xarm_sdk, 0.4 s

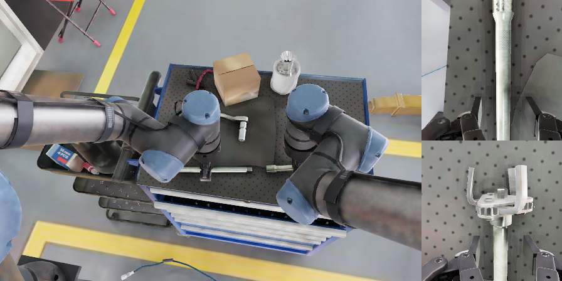R 431 -110 37, 1 -10 -99, -99 -14 0, 48. L 396 139 27, -1 6 -100, 99 13 0, 48. Camera 75 2 816, 45 16 -88, 18 -98 -9
right.set_servo_cartesian([431.1, -109.9, 36.9, 179.9, -6.1, -82.2])
right.set_gripper_position(469)
left.set_servo_cartesian([395.7, 139.0, 27.2, -180.0, -3.5, 97.6])
left.set_gripper_position(470)

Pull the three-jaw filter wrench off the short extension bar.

right.set_servo_cartesian([431.0, -101.2, 78.1, 180.2, -18.9, -82.3])
right.set_gripper_position(468)
left.set_servo_cartesian([405.0, 81.8, 63.5, -179.9, 21.5, 98.1])
left.set_gripper_position(464)
